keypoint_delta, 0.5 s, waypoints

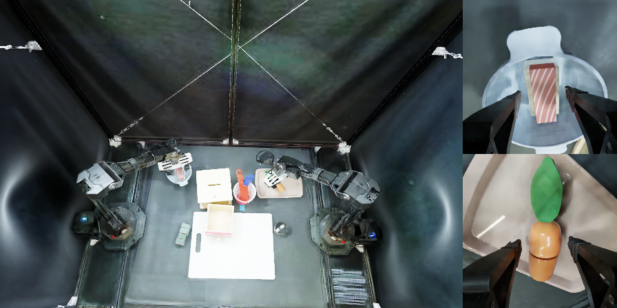R 244 1210 426, 2 100 -2, 78 -1 63, 51. L -221 1207 474, 2 100 2, 95 -2 32, 50. Camera 1241, 2 90 43, 100 -2 0

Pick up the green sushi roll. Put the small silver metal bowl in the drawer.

R499426501484500513508501492 L501415470501496525497500539
